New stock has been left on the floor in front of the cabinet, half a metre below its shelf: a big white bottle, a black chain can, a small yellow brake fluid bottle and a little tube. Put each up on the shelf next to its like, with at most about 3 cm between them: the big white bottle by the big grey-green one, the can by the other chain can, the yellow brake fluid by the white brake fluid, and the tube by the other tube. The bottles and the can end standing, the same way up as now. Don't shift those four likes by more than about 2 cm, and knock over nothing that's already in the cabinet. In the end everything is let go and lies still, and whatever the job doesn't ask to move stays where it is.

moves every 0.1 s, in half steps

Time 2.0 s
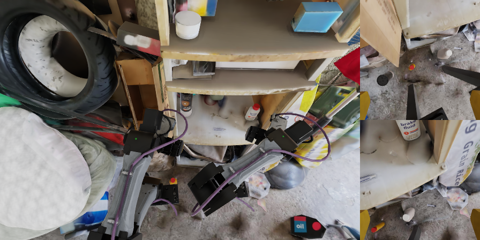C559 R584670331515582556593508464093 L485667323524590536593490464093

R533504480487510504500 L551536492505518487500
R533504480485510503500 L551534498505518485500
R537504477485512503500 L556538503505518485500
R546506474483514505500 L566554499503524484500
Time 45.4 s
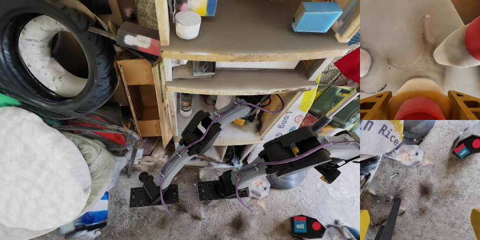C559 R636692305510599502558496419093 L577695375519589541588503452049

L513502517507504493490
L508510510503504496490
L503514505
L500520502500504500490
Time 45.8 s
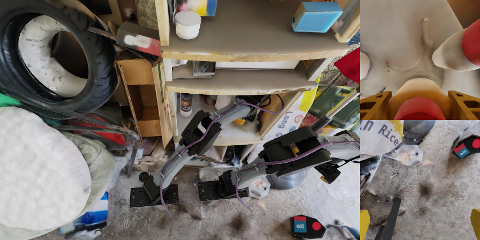C559 R636692305510599502558496419093 L577695376520589542588502452049

L498524498497504504490
L497528495495504505490
L493532493495504507490
L492538490492504509490
L492538488492504509490
L492538488492504509490
L492538488492504509490
L492538490492504509490
L492538490492504509490
L492538488492504509490
L492538488492504509490
L492538490492504509490
L492538490492504509490
R501518504502506498460 L497520495497502504490
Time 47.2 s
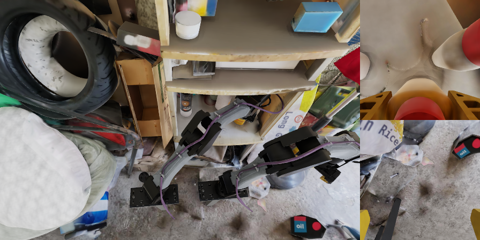C559 R636692305510599502558496419093 L577695376521588542588502452049

R503534507503512496460 L502502502502502498490
R498562512502520498469 L505488507505502493537
R495580515502524500488 L506476509508500489537
R498578518500524500494 L510466512511500486530
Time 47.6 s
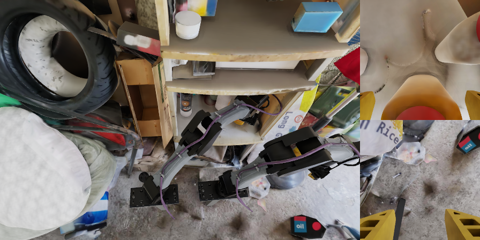C559 R634700305508600501551497414043 L576698374518590540588504452084

R496584522500524500500 L518446520514500482500
R494586521500526498500 L522436523516500481500
R490590520500528498500 L522434523516500483500
R497568514501522496500 L518436520514500482500
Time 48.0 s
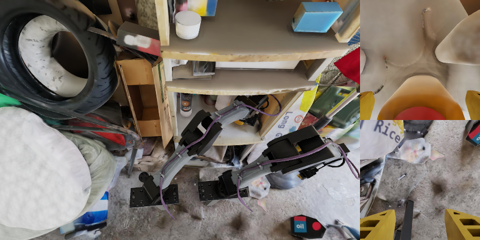C559 R630713308505600501542499409043 L576699375519589541588503452084

R497566514499522496500 L513428515513500484500
R498570512499524496500 L510420510513500484500
R487588514498528500500 L507410505513500484500
R488572510498522500500 L507412505513500484500
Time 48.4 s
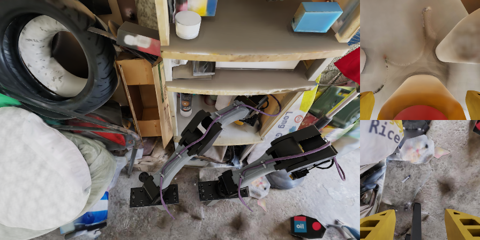C559 R628724309503600501532500405043 L576699374519589541588503452084

R486570507498522498500 L504394499514500482500
R490570510501524496500 L501384494514498482500
R482584511500526498500 L498376489513498484500
R484568509498522500500 L499388494513498486500
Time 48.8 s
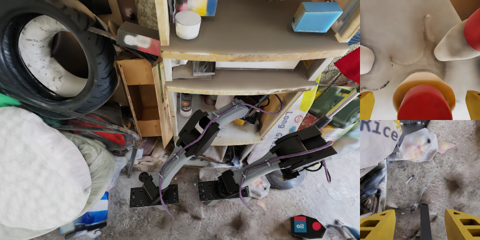C559 R624735310501600500523500403043 L575692374521588542588502452084

R482568509500522498500 L492400480513494486500
R485570511501524496500 L486406469515490485500
R475586511500526498500 L480404457518486483500
R478568510500522500500 L493400474520488480500
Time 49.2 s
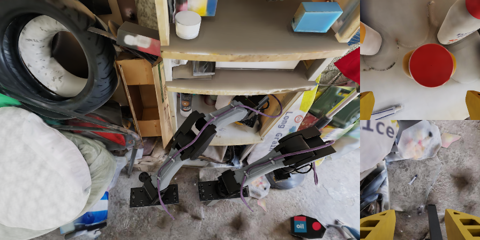C559 R620746311499600500513500401043 L570689367518589542589504454084

R478566510500522500500 L488402477521486478500
R481566513503524496500 L475412473521482478500
R471582513502528498500 L459422461518480479500
R470566508502522500500 L477420473521484478500
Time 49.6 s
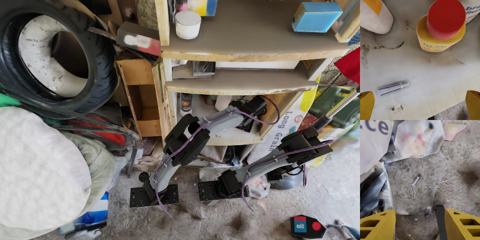C559 R616756311498600499502499400043 L563687359515588544591505459084

R471564511504522501500 L478418479521482476500
R475566513504524499500 L468422477521482476500
R466580516506526499500 L449428467516480479500
R465564511504522501500 L465426479516484479500
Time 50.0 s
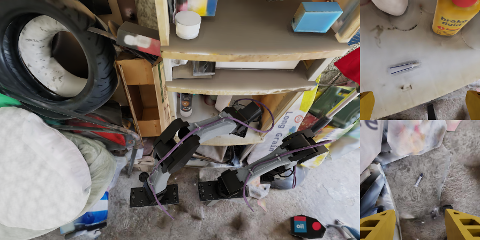C559 R613765312498600499493499400043 L555685353513588546593504465084

R467562514506522501500 L467424481518484479500
R472566517506526499500 L456430477516482481500
R466582518508528500500 L437438467513482484500
R472562517508522500500 L457436479513484484500
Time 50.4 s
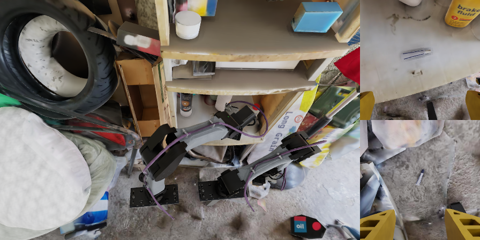C559 R605778311495600499482498402043 L546681347513586549596502472084

R483560523509522496500 L451434480513484484500
R491564527509524494500 L442440476511484488500
R482580529511528496500 L421446466508484491500
R480562520509522498500 L440446476510486492500
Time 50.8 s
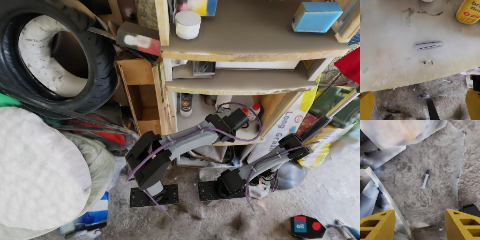C559 R602788313496600502472500404043 L538677343512585551597500477084

R475558515508524500500 L437444479510484490500
R475562515509524498500 L428448482510482490500
R466576516509526498500 L413448476508480489500
R465558511506520501500 L432448484510484490500
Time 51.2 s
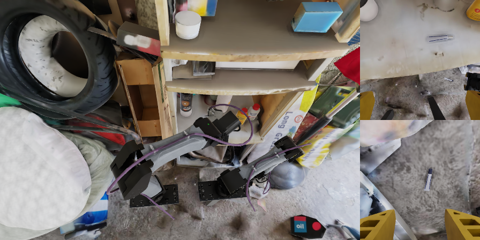C559 R598797314497600504463502407043 L530674339511585551598498481084

R464556507506520501500 L429448488510482490500
R470560508506520499500 L423454487508482491500
R462574505504522501500 L408454482507480493500
R459558502504518503500 L425454487508484491500
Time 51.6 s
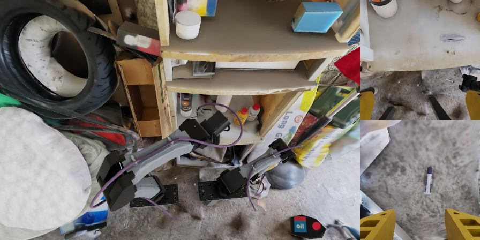C559 R592809314497600504454503411043 L519669336510584553599495489084

R466552497502514502500 L426454483508484491500
R475554495500510502500 L420456480506484491500
R475564491497508504500 L409456476504482491500
R479544492497506504500 L405446475504482489500
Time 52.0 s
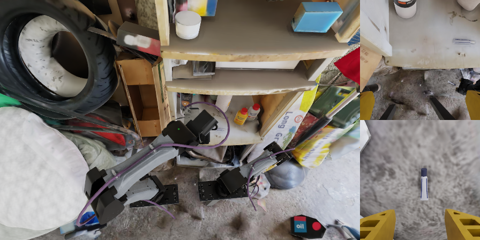C559 R590818313497600504450502413043 L507663334508583556600492497084

R481520494 L409446474505484487500
R481504494 L416448473504488489500
R483502495 L419440476506490489500
R483504495 L424432481508490489500
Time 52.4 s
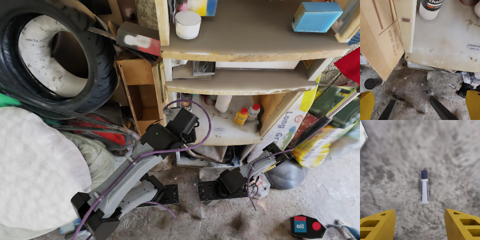C559 R590819313497600504450502414043 L493658331505583556599488509084

R483504495 L429422486513492488500
R483502495 L431416488515490489500
R481502494 L431416488514490491500
R481502494 L435418487514492493500
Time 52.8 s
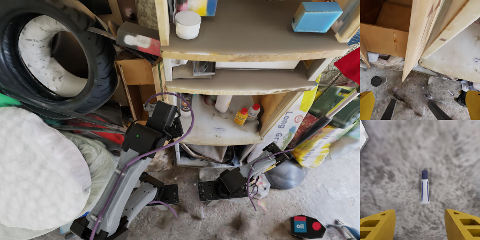C559 R590819313497600505449502414043 L480649331501582558596484521084

R481502494 L437424489511492494500
R481502494 L445430489511492496500
R481502494 L455436491511494496500
R483502495 L471444492511500496500
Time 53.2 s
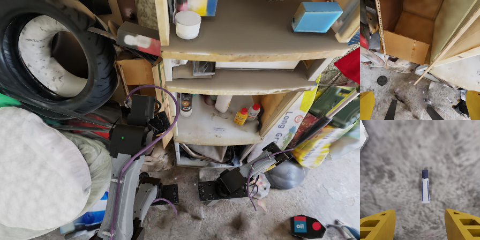C559 R589819313497600504449502414043 L469641331495581559593482532084

R483502493 L476454495509500498500
R485502493 L480460496509500498500
R487502493 L483460495511500498500
R487502493 L485460495513500498500
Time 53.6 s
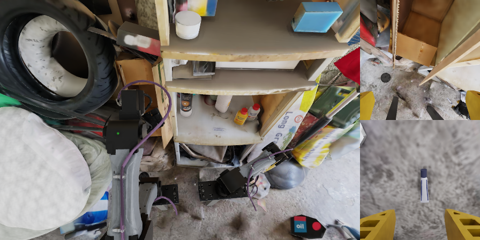C559 R589819313496600504449502414043 L464640331493582556591482537084

R489502494 L489458494514500501500
R489500494 L491460496514500501500
R489500494 L491460496514498501500
R489500494 L486460497514498501500
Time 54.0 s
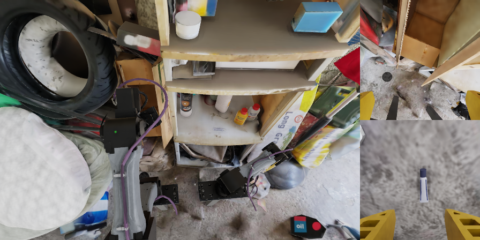C559 R589819313496600504449502414043 L462639331492583555590482541084

R489500494 L491460496514500501500
R489500494 L497462495514502501500
R491500494 L505466495516506501500
R491500494 L505466495516506501500
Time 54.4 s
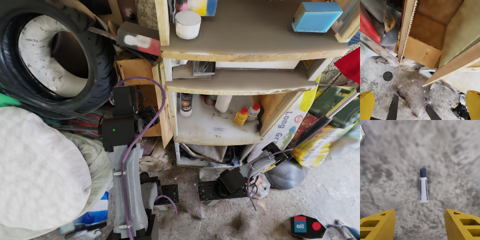C559 R589819313496600504449502414043 L461638331491583555589482542084

R491500494 L505466495516504503500
R491500494 L503468496516504503500
R491500494 L503468496516504503500
R491500494 L503468496516504501500
R491500496 L503468496516504503500
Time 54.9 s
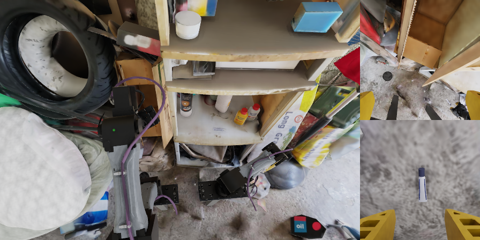C559 R588819313496600504449501414043 L461638331492583555589481542084

R495500497 L503468496516504503500
L503468496516504503500
L503468496516504503500
L503468496516504503500
L503468496516504503500
L502470498514504503500
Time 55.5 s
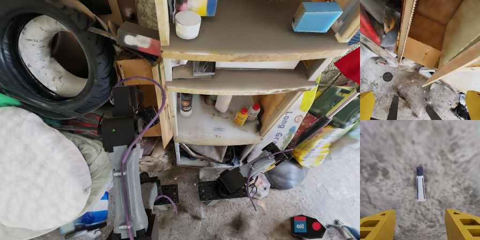C559 R588819313496600504449501414043 L461637331491582556589481541084

L502474498512502502500
L502482498508502500500
L502490500
L502492500
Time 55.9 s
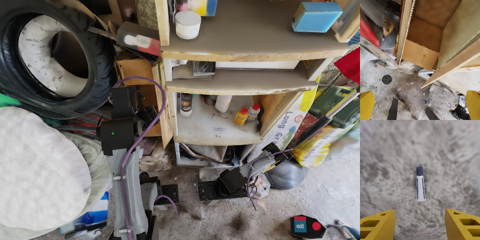C559 R588819312495600504449501414043 L461636331492581558590481540084

L500492502
L500492502
L500492500
L502494500
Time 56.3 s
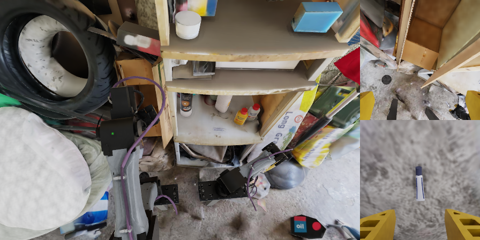C559 R587819312495600503449500414043 L461635331492581558590480540084

L500494500
L500494500
L500494500
R498516502502496500500 L500494500
R496532501 L500494502
R491554502500494502500 L500494500
R491560502500492502500 L500494500
